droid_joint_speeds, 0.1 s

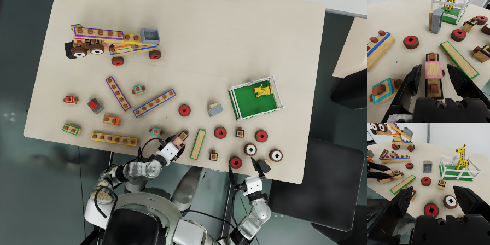R joints 21 -44 -43 -18 36 25 60, 230 -278 127, 79 49 -37, 54 -84 4, 82. L joints -22 16 -43 -36 -49 57 51, 250 -39 48, 75 -42 -51, -49 -87 0, 53. Camera 268 -50 935, 7 1 -100, 25 -97 0

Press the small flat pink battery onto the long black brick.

[0.00, 0.00, 0.00, 0.00, 0.00, 0.00, 0.00, 0.00, 0.01, 0.00, 0.01, -0.02, -0.02, 0.02, 0.02, 0.37]
